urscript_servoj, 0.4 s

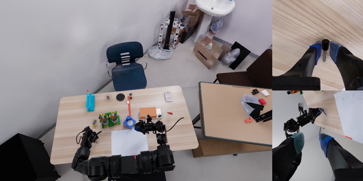R joints 1 13 1 95 79 -25 -81, 252 -30 190, 19 88 -43, -36 -35 -86, 24. L joints -12 -43 28 64 -63 28 57, 242 307 20, 6 4 -100, 48 -88 0, 12. Camera -42 -37 1251, 50 -3 -87, -11 -99 -2
servoj([0.0226, 0.2246, 0.0147, 1.6561, 1.3763, -0.4391, -1.4078]) # right
rq_move(191) # right
servoj([-0.2180, -0.7532, 0.4845, 1.1193, -1.0964, 0.4802, 0.9905]) # left
rq_move(223) # left

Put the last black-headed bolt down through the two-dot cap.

rq_move(190) # right
servoj([-0.0525, -0.8554, 0.3954, 1.5258, -1.0948, 0.6552, 0.9032]) # left
rq_move(255) # left
